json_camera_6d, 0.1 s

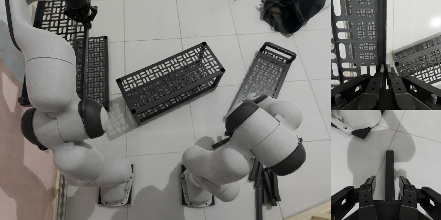R 370 155 1131, -53 53 67, -43 -84 33, 42. L -317 -348 830, 0 36 93, 100 -7 3, 4. Camera 1190, 1 -35 -94
{"right": {"position": [0.370, 0.155, 1.131], "rotation": [-0.734, 0.113, -0.670, -0.430, -0.841, 0.328], "gripper": 0.042}, "left": {"position": [-0.317, -0.348, 0.830], "rotation": [-0.081, -0.930, 0.358, 0.997, -0.074, 0.033], "gripper": 0.004}}

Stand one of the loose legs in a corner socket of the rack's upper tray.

{"right": {"position": [0.355, 0.166, 1.155], "rotation": [-0.735, 0.127, -0.666, -0.427, -0.850, 0.309], "gripper": 0.042}, "left": {"position": [-0.317, -0.348, 0.830], "rotation": [-0.081, -0.930, 0.358, 0.997, -0.074, 0.033], "gripper": 0.000}}
